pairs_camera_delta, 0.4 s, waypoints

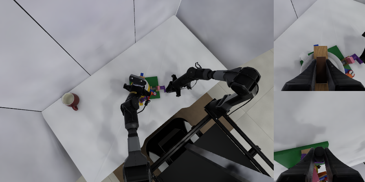R 207 -5 982, -48 41 78, 11 90 -41, 17. L 17 -42 836, 22 -51 83, 95 30 -7, 16. Camera 1022, 0 -20 -98

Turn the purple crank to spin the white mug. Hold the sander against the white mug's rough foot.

R: position x=-15 y=-37 z=-18 rotation rx=+4.0 ry=-2.6 rz=+3.0 grip=-15 | L: position x=+0 y=+0 z=-1 rotation rx=-0.4 ry=+0.1 rz=+0.2 grip=-16
